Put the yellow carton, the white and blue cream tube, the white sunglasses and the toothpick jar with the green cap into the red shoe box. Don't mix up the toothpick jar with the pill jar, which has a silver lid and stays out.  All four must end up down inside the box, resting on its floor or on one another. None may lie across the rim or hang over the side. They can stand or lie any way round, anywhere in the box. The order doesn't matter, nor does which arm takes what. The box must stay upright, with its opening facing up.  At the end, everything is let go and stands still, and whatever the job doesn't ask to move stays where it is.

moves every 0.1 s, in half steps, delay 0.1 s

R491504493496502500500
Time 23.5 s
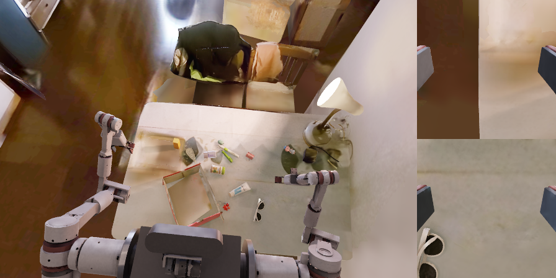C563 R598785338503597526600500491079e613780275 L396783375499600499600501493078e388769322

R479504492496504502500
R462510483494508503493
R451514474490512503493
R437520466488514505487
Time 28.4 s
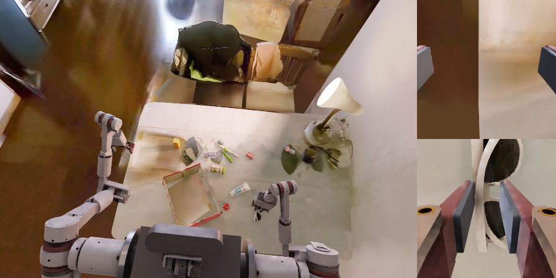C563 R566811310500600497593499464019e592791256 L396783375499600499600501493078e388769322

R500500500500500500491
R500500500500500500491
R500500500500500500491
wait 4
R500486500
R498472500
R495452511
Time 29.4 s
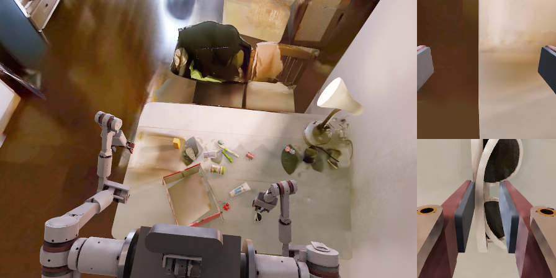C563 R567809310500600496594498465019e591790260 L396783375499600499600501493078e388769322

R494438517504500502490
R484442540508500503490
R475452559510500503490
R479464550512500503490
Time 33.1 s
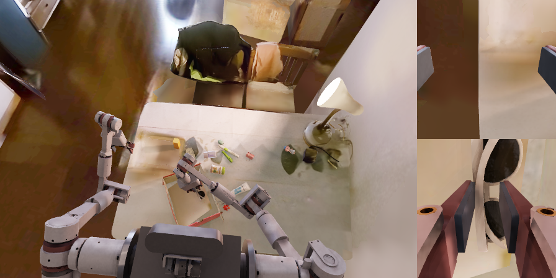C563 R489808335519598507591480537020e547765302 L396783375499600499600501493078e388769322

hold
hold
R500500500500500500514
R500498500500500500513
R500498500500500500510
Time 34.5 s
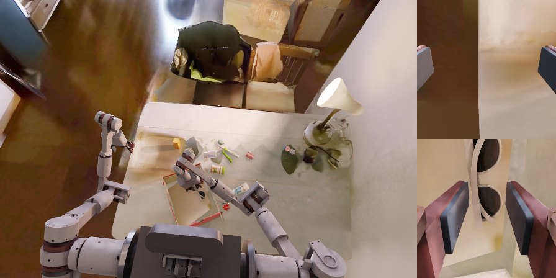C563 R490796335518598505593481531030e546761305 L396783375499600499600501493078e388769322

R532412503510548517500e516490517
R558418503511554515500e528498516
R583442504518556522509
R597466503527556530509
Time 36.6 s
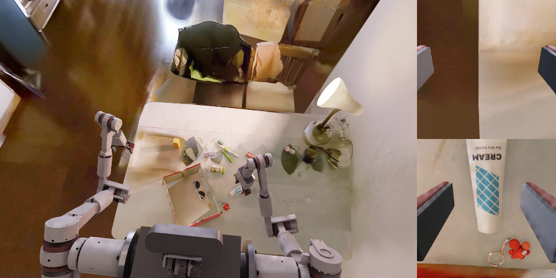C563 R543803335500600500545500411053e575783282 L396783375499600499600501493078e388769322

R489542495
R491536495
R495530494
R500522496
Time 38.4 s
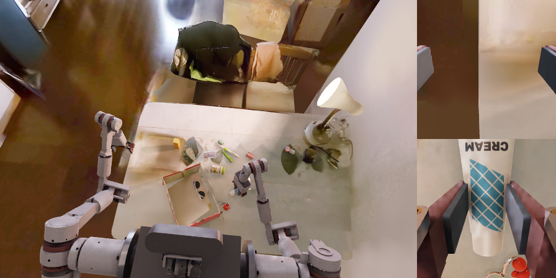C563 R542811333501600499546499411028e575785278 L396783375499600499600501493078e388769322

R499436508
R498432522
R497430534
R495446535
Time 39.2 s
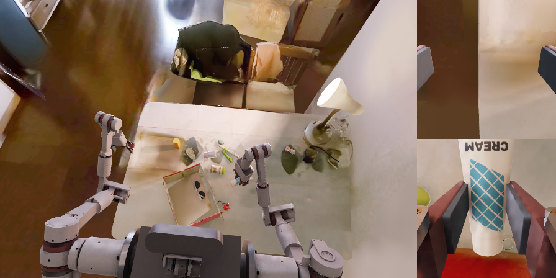C563 R541791341500600500546500411028e571776294 L396783375499600499600501493078e388769322

hold
R494492499504500502490
R488482497511500505490
R475466492515502507490
R465454487517504506490
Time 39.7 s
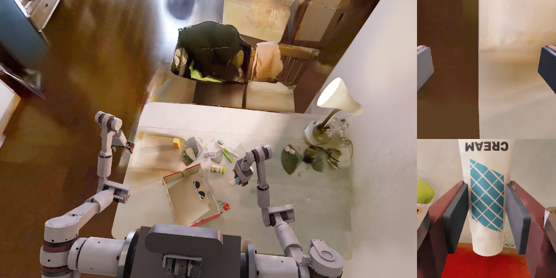C563 R538787340497600507546507411028e569776294 L396783375499600499600501493078e388769322

R448444481519502510490
R435438474519502514490
R414450462511502515490
R395462449503502514490e431486492
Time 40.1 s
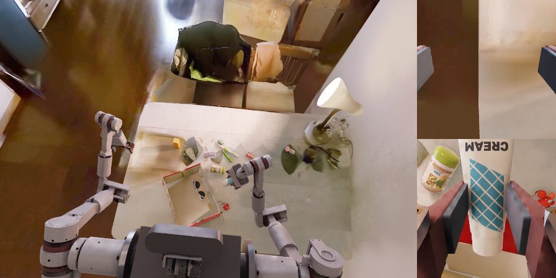C563 R525775335489598519541522412028e558775292 L396783375499600499600501493078e388769322

R390478438493502511490e430486486
R393494434487500507490
R397502425482500506490
R400504419480500504490
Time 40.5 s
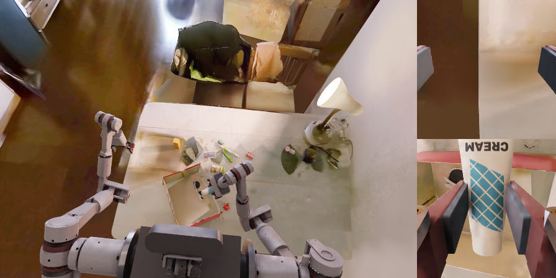C563 R501773320483598511538517409028e544773288 L396783375499600499600501493078e388769322

R423536433477500494490e465500471
R445568449474498484490e497508486
R473586470474498474490
R493594487473500470490
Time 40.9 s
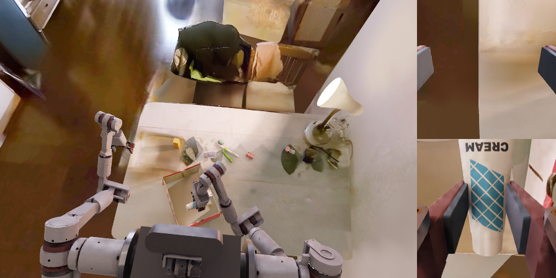C563 R489786309494599492539495408028e537773283 L396783375499600499600501493078e388769322

R497590492478500476490
R502584496484500481490e519506508
R502566498493500491490e529510509
R504552502
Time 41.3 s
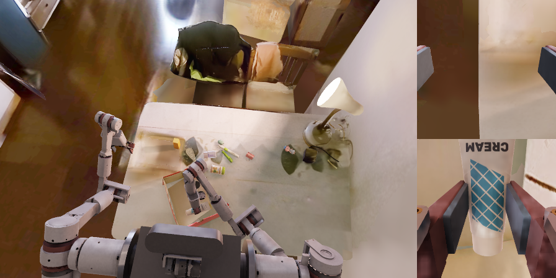C563 R488803308507598480537479409028e539774282 L396783375499600499600501493078e388769322

R502538500
R502528498
R502518498e519502512
R502510498e520500520
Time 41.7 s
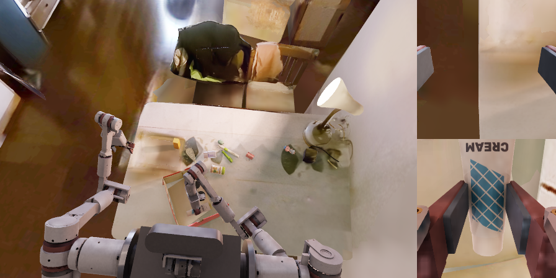C563 R488810307506598480537479410028e543776281 L396783375499600499600501493078e388769322

R504506504
hold
hold
hold
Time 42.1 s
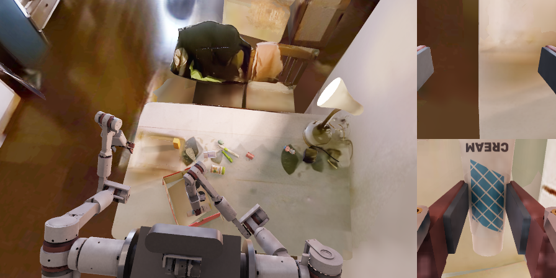C563 R489810307507598480537479409028e545776283 L396783375499600499600501493078e388769322

R500498500500500498516
R498496500500500498516
R498498502500500500511
Re509500509
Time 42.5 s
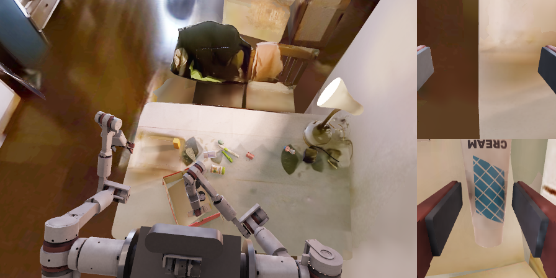C563 R489810308507598480537479409042e545776284 L396783375499600499600501493078e388769322

Re509500507
hold
hold
hold
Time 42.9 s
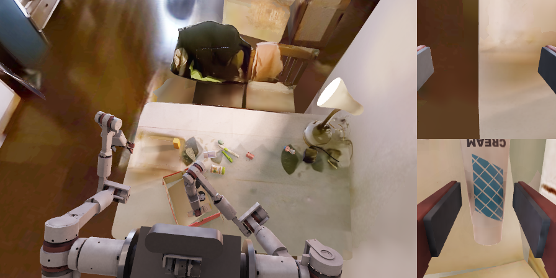C563 R488810308507598480537478410042e545775285 L396783375499600499600501493078e388769322

R500488498 L512498499500504500500
R500478500 L522498498500508500500
R500460502 L540496496502514498500
R500444500e493478533 L554494495502520498500
R500426504509496511500e505482534 L574494493500528498500
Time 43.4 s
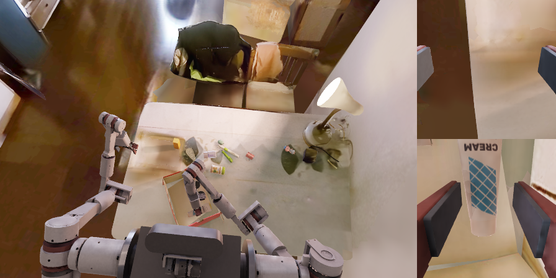C563 R489802307508597479536478409042e545774288 L404782374500600500599500483078e392769322

R505414512520492518500 L590494492502532498500
R527412532532490525500 L605494488502536498500
R549414550541490530500 L615494487502542498500
R574446565534492517509 L621496489502544498495
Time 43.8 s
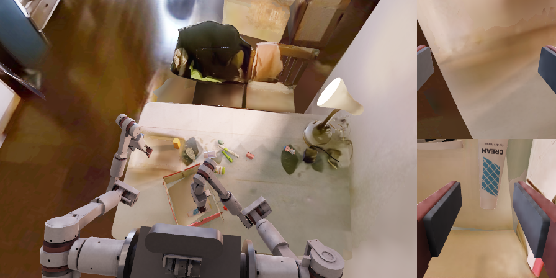C563 R494783313490599502545506411042e552771295 L426781372502600501590499456078e402768323

R592476578526492502509e599492553 L621498487502544498495
R603492575519492492512e605488551 L621498487502544496494
R611500568515492489508 L621498487502544496500
R613500554513492491511 L621500487502544498495
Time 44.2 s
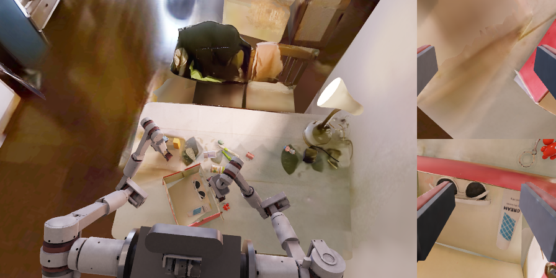C563 R515780329492598516552518417055e572770303 L453780369505600501570497429072e412764325

R618500541515492491508 L621500487502542498500
R623502527511492489511 L621498487502542498494e529464527
R626502516505492486508 L621498487504544498500e521454534
R626504512501492486511 L617500489504544498495
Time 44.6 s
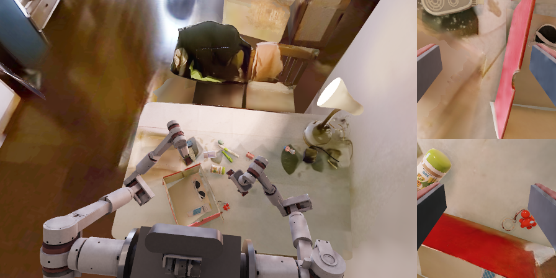C563 R541780335498597523560520423067e594769303 L480780367508600501542498409066e422758329

R626508510499492486508e594496473 L617506487502544498500
R615516509497492488508e589500462 L611522488502542498500
R603524509495492490505 L605538488502540498500e526458522
R587528512495494492500 L581550490502534500500e512468519
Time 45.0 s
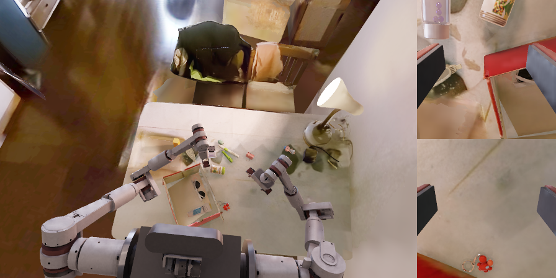C563 R566783337505597522568512428076e613768297 L506785363511599499510498401064e429751332

R571530511495496494500 L556556497504530500500
R549526508490496497500 L544550496502524498500
R535522505484498497500 L532544495500518500500
R516512504492500499500 L520530496500512500500
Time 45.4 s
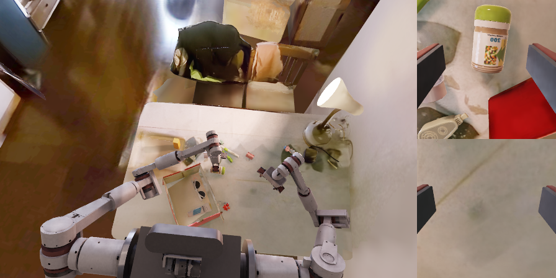C563 R577788339507599514570505429077e624767291 L516796363512599499491500400064e432747333

R504502502 L514518497500508500500
L506508499
hold
hold
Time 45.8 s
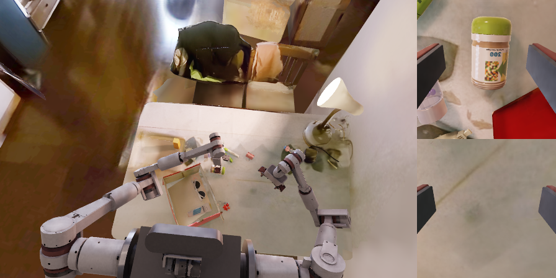C563 R578789339507599514570505429077e625767292 L518798363512599499487500401064e433748333

hold
L494514497500504502494
L487528495500508504494
L487538495500506504500
L488546497
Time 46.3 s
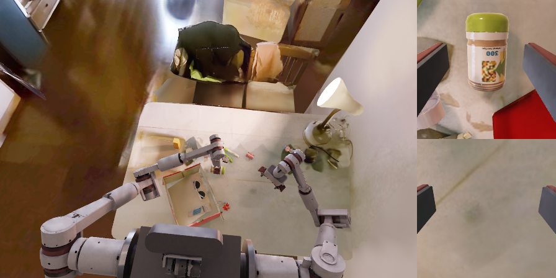C563 R578789339507599514570505429077e625767291 L517803362510600499483501401059e432749332

L492544499
L494536499
L498526498e504520482
L500520500e508518481
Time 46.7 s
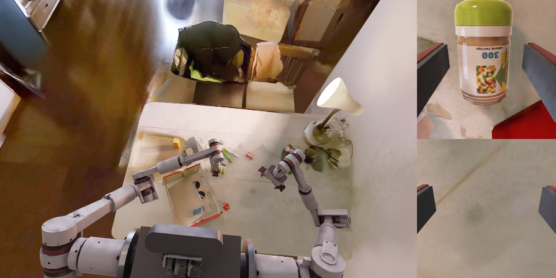C563 R578789339507599514570505429077e625767291 L515811362509600499483501402058e430752330

L502510498498500500473
L500502498500500500473
L500500500500500500483
L500500500500500500489
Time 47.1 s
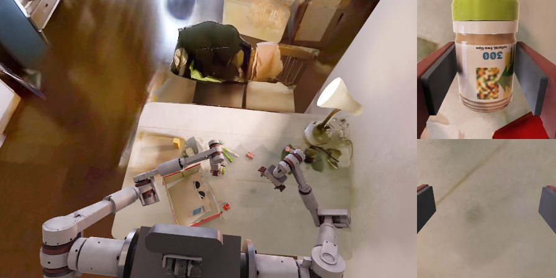C563 R578789339507599514570505429077e625767291 L515812362509600499483500402043e431754329

L500500500500500500489
L500500500500500500489
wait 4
L500486500
L500472500
L500454502
L500438502
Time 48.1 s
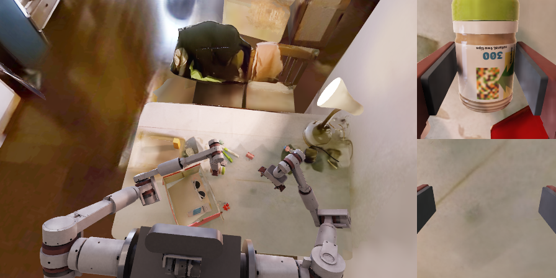C563 R578789339507599514570505429077e625767291 L515807361508600498482500402043e432752330

L502428502
L502424502
L502436502
L502450500
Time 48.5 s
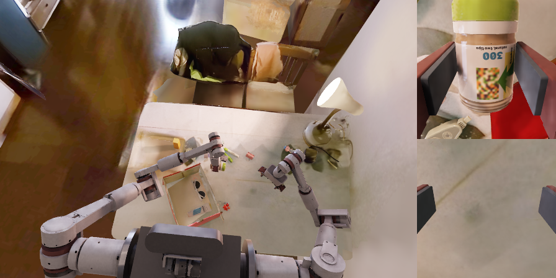C563 R578789339507599514570505429077e625767291 L515792362509600499482500402043e434747332

L502474500
L502494502e495492509
Le493494507
hold
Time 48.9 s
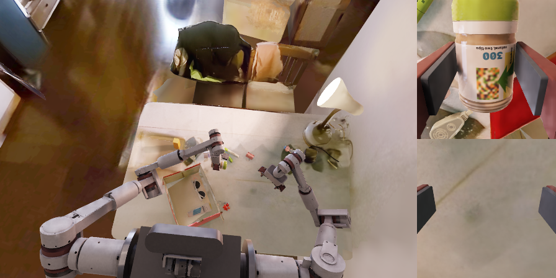C563 R578789339507599514570505429077e625767291 L516789361509600498482500402043e435745334

hold
hold
L498484498500496500490
L496468496500490500490
L484458483500486500490
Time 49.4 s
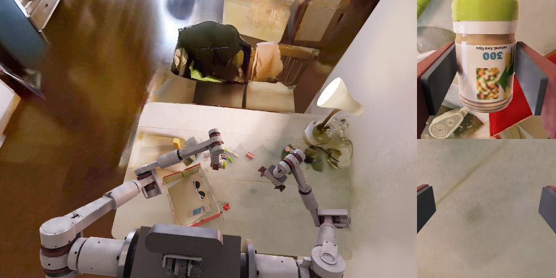C563 R578789339507599514570505429077e625767291 L514786361509600499487500401043e434744334

L471450473500482502490e487494511
L454458454500478502490e472510507
L434468442500474502490
L423484427500472500490
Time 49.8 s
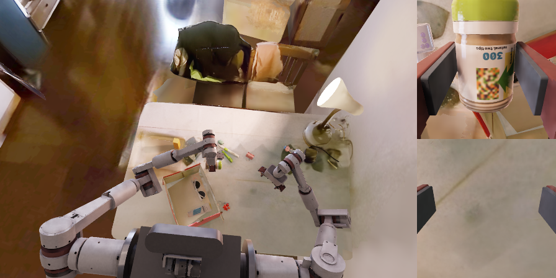C563 R578789339507599514570505429077e625767291 L504775352507600500505500400043e431747334

L416492419500470500490
L416510417500468500490
L420524419502468498490e454570456
L429544428498476504490e456560460
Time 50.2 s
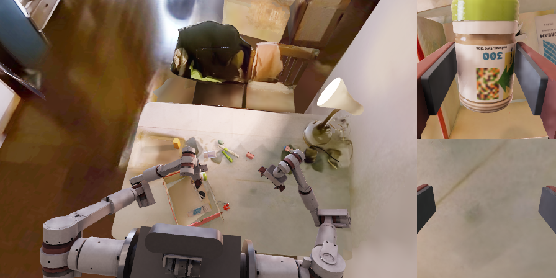C563 R578789339507599514570505429077e625767291 L486777334507600503531500405043e424761326

L438560441493484511490
L458576458491492511490
L471586473493500511490
L483584486498500504490
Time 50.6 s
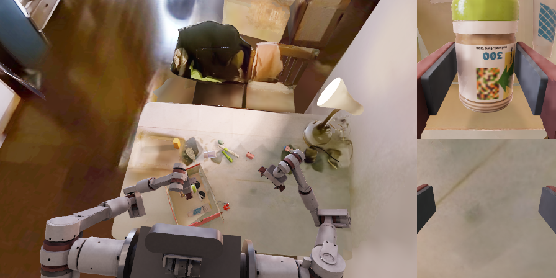C563 R578789339507599514570505429077e625767291 L476792325500600498538498407043e415771317

L493578493503500494490e453546448
L494562497503500494490e467546443
L497548492502500496490
L498534498
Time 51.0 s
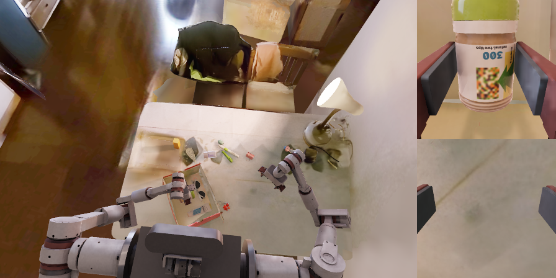C563 R578789339507599514570505429077e625767291 L476806324504600501538499407043e407779308

L496526498e502522460
L498518500e516524452
L503512494
L502506496
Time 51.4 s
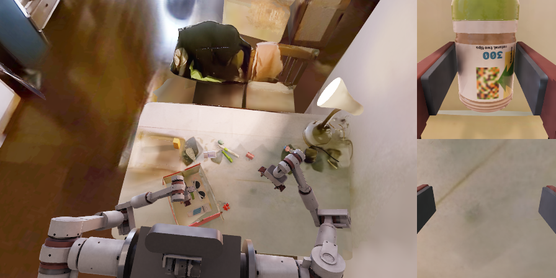C563 R578789339507599514570505429077e625767291 L475810323504600501537499407043e407782303

Le503504490
Le505504491
hold
hold
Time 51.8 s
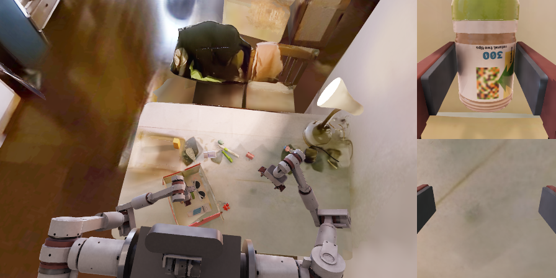C563 R578789339507599514570505429077e625767291 L475810324504600501537500407043e407783302

L500500500500500500514
L500498500500500500513
L500498500500500500511
Le509506485
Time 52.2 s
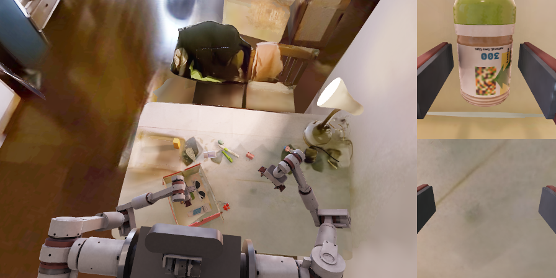C563 R578789339507599514570505429077e625767291 L475810324504600501537500407054e408783301

Le509506485
hold
hold
hold
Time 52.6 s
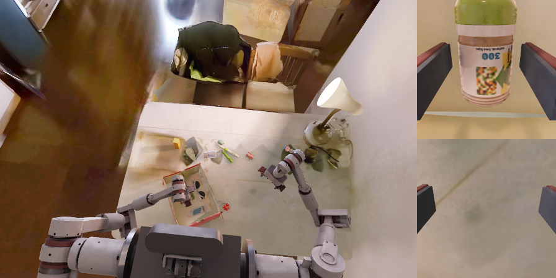C563 R578789339507599514570505429077e625767291 L475810324504600501538500407055e409783300

L500488500
L500476500
L502456502
L502440502502500498500e546492498
L501422514500486502500e573480505
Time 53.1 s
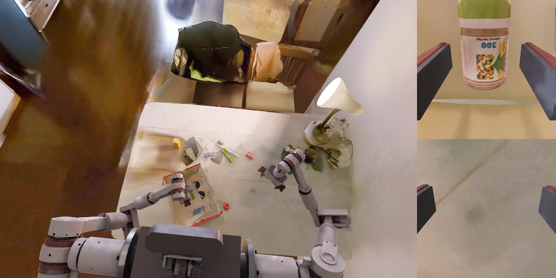C563 R578789339507599514570505429077e625767291 L474803324503600501537500407055e414781301

L500408524495472507500
L496418565500466500500
L489434599505460491500
L481460616503458494500
